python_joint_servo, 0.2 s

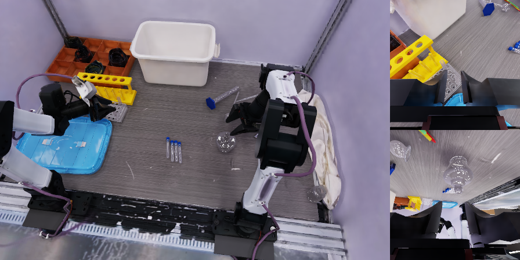R joints -5 105 83 -76 -19 65, 299 -240 125, -10 34 -93, -95 -32 -2, 51. L joints 7 89 25 42 52 23, 354 222 99, 66 -71 -22, -74 -66 -10, 29. Camera -171 -168 828, 53 7 -85, 13 -99 0
right.servo_j([-0.095, 1.832, 1.443, -1.328, -0.338, 1.133])
right.gripper.move(0.051)
left.servo_j([0.123, 1.551, 0.442, 0.728, 0.915, 0.405])
left.gripper.move(0.029)

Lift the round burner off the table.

right.servo_j([-0.066, 1.815, 1.408, -1.335, -0.345, 1.135])
right.gripper.move(0.050)
left.servo_j([0.127, 1.514, 0.435, 0.738, 0.911, 0.403])
left.gripper.move(0.030)
